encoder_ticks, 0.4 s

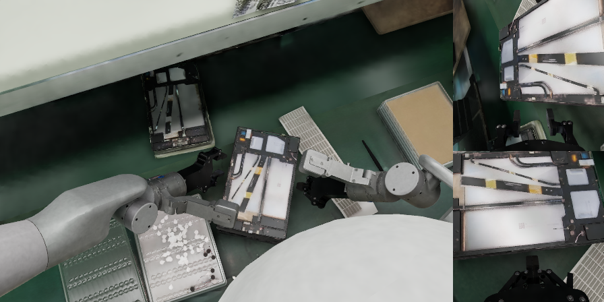R joints -38 44 2 -125 3 31 37, 280 -193 72, 41 48 -77, 82 -57 8, 0. L joints -80 34 127 -98 -9 0 4, 387 -31 95, 28 -74 -61, -59 37 -72, 37. Camera 118 51 905, 34 -13 -93, -35 -94 0
1620,2550,2074,625,2088,2404,2474,0,1133,2439,3494,929,1942,2053,2090,37

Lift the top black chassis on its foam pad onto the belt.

1652,2540,2041,636,2078,2414,2467,0,1159,2431,3475,928,1953,2071,2085,38
